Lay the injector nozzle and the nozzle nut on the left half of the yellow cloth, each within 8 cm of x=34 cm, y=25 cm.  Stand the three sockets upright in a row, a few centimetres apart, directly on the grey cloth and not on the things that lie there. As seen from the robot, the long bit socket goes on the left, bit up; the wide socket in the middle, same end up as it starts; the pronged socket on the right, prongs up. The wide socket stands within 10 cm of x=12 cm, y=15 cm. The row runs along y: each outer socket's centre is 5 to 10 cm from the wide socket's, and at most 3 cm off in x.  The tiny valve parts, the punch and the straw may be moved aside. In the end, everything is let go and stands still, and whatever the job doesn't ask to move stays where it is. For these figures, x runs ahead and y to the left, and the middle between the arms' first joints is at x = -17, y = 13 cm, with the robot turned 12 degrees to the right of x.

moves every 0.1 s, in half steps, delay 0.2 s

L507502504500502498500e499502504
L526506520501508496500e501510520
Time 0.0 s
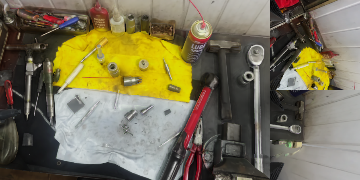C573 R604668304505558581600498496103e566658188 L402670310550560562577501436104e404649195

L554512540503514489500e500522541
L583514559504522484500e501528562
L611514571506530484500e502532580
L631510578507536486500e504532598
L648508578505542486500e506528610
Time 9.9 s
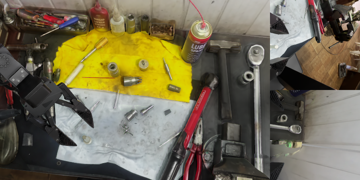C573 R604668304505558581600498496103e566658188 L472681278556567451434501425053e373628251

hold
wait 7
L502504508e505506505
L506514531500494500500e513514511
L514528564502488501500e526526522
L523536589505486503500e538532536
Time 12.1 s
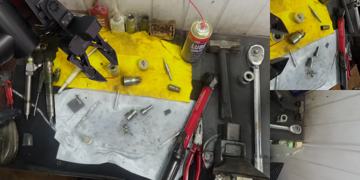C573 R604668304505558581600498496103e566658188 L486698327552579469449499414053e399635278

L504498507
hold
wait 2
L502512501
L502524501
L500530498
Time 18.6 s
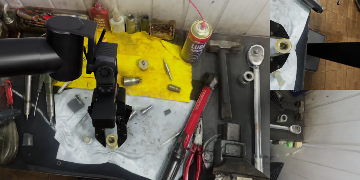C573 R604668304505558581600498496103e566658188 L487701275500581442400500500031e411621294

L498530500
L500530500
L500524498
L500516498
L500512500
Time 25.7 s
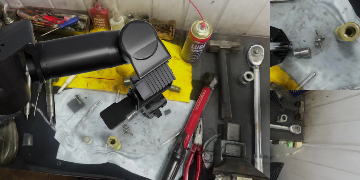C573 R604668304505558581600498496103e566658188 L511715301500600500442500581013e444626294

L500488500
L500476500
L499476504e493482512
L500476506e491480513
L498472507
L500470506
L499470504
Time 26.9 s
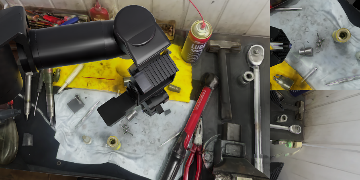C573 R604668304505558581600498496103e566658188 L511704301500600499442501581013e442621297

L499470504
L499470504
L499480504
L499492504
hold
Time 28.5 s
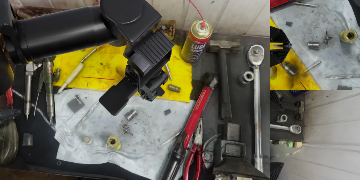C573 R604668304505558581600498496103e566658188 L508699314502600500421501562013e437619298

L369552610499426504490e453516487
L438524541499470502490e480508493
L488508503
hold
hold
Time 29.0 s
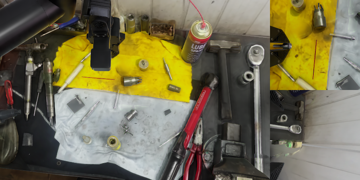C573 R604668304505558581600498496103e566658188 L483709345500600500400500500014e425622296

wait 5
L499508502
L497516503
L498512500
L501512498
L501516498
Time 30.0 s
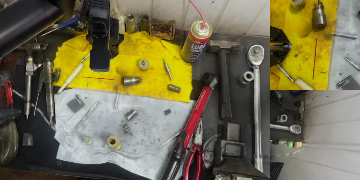C573 R604668304505558581600498496103e566658188 L482711345500600500400500500014e425623296

L500514498
L501510498
L502510500
L501506498500500500516
L501502498500500502516
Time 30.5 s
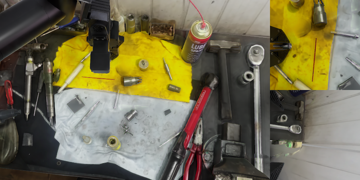C573 R604668304505558581600498496103e566658188 L482714345501600500400501500014e426623296

L500502500500498500513
L500502500500500500505
hold
hold
hold
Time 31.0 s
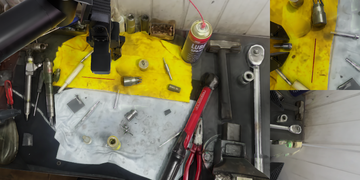C573 R604668304505558581600498496103e566658188 L482714345500600500400500500028e426624296

L500488500
L502476500
L503476503
L501476504500498498512
L500474502500498500512
L501482504500500500508
L502494501
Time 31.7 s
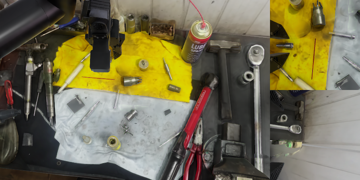C573 R604668304505558581600498496103e566658188 L482711344500600500400500500031e425623296

hold
L504498499
L504498499
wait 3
L515496494502506500500e500498502
L549488473505526497500e506490507
L584480439509548496500e511478512
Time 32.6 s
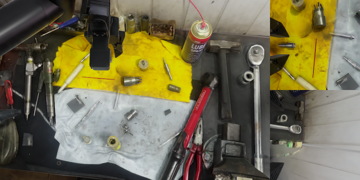C573 R604668304505558581600498496103e566658188 L483708344500600500400500501039e425622297

L597480403512566497500e517468516
L582488370508576500500e521462517
L548500349501578504500e521460517
L511510351496570507500e519460516
L485512378496554509500e514466513
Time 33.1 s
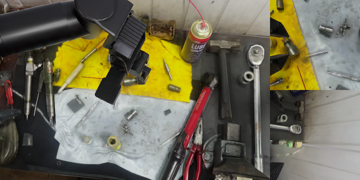C573 R604668304505558581600498496103e566658188 L502706320504600504413502550039e428616299

L479506427498534507500e506478507
L487502474501514504500e501490504
hold
hold
hold
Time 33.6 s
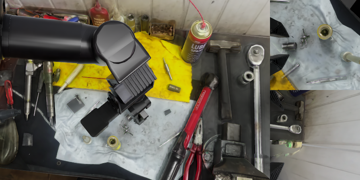C573 R604668304505558581600498496103e566658188 L501708298500600500435500576039e431610302

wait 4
L500512500500498500500
L500522500
L499528496
L499526496498496500500
L499522496
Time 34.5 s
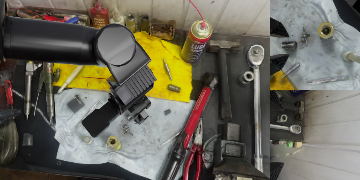C573 R604668304505558581600498496103e566658188 L501710299500600501434499575039e431611301

L497516497
L499512496
L500512498
L500508498498500500470
L498504499498500500470
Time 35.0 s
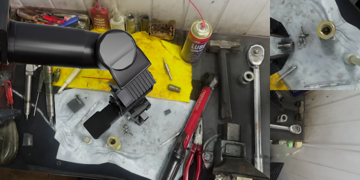C573 R604668304505558581600498496103e566658188 L501714298500600500433500574039e432613301

L498502499500500500478
L498502499500500500490
L498502499500498500490
L498502499500498500490
L498490499
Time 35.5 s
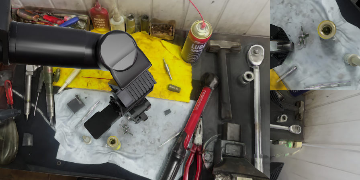C573 R604668304505558581600498496103e566658188 L501714298500600500433500574020e432613301

L498478499
L502476501
L503474503
L502470501
L503472503
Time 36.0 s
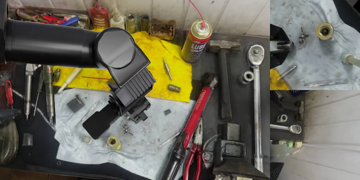C573 R604668304505558581600498496103e566658188 L500712298500600500433500574020e431613301

L503482503
L500492502
L500496502
hold
hold
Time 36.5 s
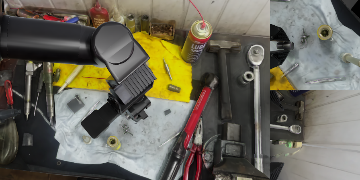C573 R604668304505558581600498496103e566658188 L500708298500600500433500574020e430611301

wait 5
L503500497498498499490e500498500
L509496494495492497490e500496502
L515494494493484496490e499492502
L523492492490478494490e497490503
L527488493488470493490e495486503
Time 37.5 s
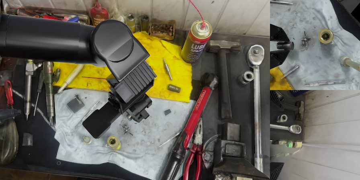C573 R604668304505558581600498496103e566658188 L501707297501600498431502572020e430610302

L532484496485462491490e491482504
L534482506483456490490e489478505
L535482516483450492490e489476505
L532482529486444493490e489474505
L527484541486440495490e486472503
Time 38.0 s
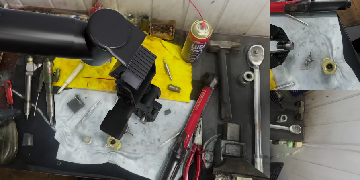C573 R604668304505558581600498496103e566658188 L511702295513598485411518541020e428606303

L516488554487436497490e486472503
L505492567490434501490e485472504
L487498578493434504490e484470502
L471504582495432505490e484470502
L451510583497432511490e484470502
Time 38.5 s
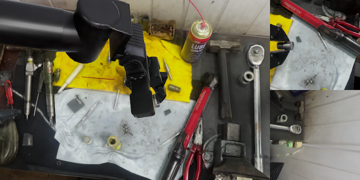C573 R604668304505558581600498496103e566658188 L517699308526595484405523481020e425599304

L434514579498436515490e485472500
L422514574498440517490e485474500
L409514565499442519490e485474500
L402514554501446520490e485476500
L401512540501454520490e487478497
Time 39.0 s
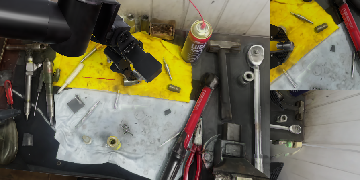C573 R604668304505558581600498496103e566658188 L502702327521598495431511428020e421592304

L406508526499460521490e489480499
L414506518501466518490e491484498
L431502512502474514490e491486498
L446502506499482513490e493490498
L468500504500490508490e498496499
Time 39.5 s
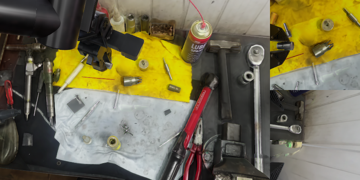C573 R604668304505558581600498496103e566658188 L478705335505600500463502407020e418588303

L486500503e498498500
L496500501
hold
hold
hold
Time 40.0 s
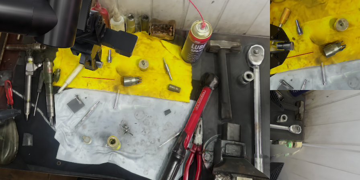C573 R604668304505558581600498496103e566658188 L473705335500600500469500405020e418587303

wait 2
L498512500
L498524500
L500532498
L499534496
L499534496
L499526496
L501518498
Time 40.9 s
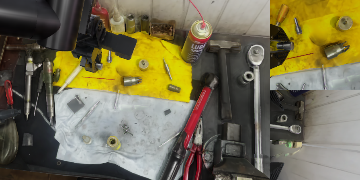C573 R604668304505558581600498496103e566658188 L472711336500600500469500405020e419590303

L502514500
L502508500500500500516
L502504500500500500516
L502502500500500500513
L502502500500500500505
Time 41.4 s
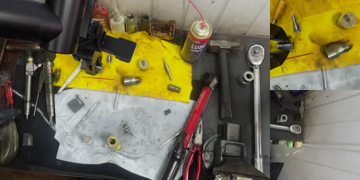C573 R604668304505558581600498496103e566658188 L472714335500600500469500405022e420592303

hold
hold
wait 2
L500488500
L500476500
L500476500
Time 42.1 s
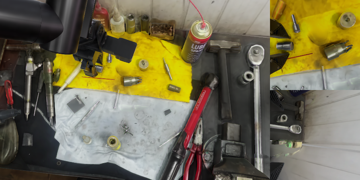C573 R604668304505558581600498496103e566658188 L472714335500600500469500405035e420592304

L500474502500500498512
L500472500500500498512
L499468504500500500509
L499466502
L500466502
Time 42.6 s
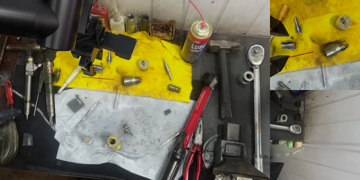C573 R604668304505558581600498496103e566658188 L472708335500600500469500405044e418589303

L500470502
L500482502
L499492502
hold
hold
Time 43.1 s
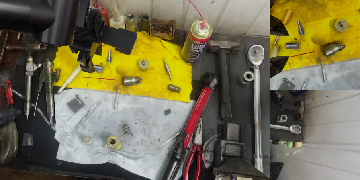C573 R604668304505558581600498496103e566658188 L472702335500600500469500405046e417585303

hold
L509498504502496500500e504502501
L535500516506486499500e526512506
L568506522510474498500e554526511
L589510510510466498500e577538509
L598516481504466499500e588546506
L594518449497468503500e591552499
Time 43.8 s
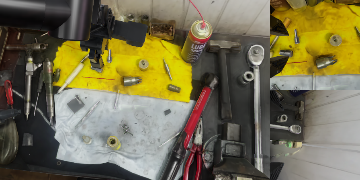C573 R604668304505558581600498496103e566658188 L480702339500600506484506401046e424588304

L580518426489474505500e583552493
L565516422487482505500e567544489
L539512444491490504500e543528491
L520506472496496501500e517512496
L505502495
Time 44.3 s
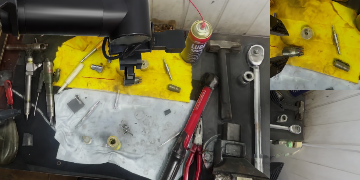C573 R604668304505558581600498496103e566658188 L498705327495600501509501400046e442598304

hold
hold
hold
L503512497
L507524496
L505528497
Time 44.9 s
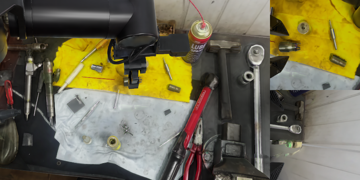C573 R604668304505558581600498496103e566658188 L500706325495600500510500401046e445600303

L501528496
L500526498
L500524498e508502498
L500516500e508496500
L497508505
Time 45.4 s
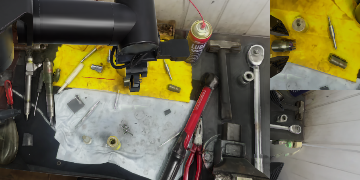C573 R604668304505558581600498496103e566658188 L501712324495600500510500401046e446603302

L501506504
L500504502500500500470
L500502500500500500470
L500502502500500500478
L500502502500500500488
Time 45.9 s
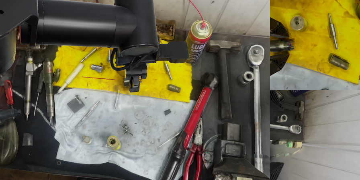C573 R604668304505558581600498496103e566658188 L500714324494600500510500401034e447603302

L502502500500500500488
L500502500500500500488
L500488500
L500476500
L500476502
L501472506
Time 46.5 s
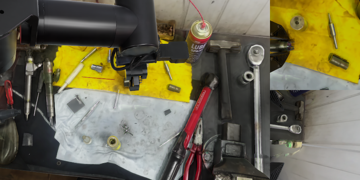C573 R604668304505558581600498496103e566658188 L500713324494600499510500400029e447602302

L499468502
L501468504
L501480504
L501492504
L499496502
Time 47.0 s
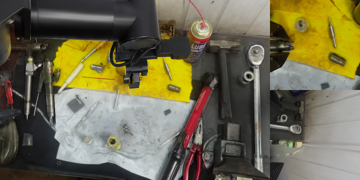C573 R604668304505558581600498496103e566658188 L500708324494600499510500400029e446599303

L499496502
L499496502
L499496502
L500496502
hold
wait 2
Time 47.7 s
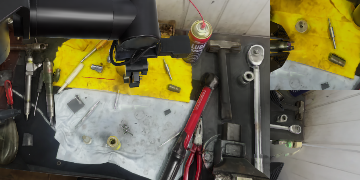C573 R604668304505558581600498496103e566658188 L500707324494600499510500401029e446599303

hold
L501496487500494498490
L502494477500488498490
L503496470500486498490
L504498476500488498490
L504500476499488496490e484496502
L503500472500486494490e476492504
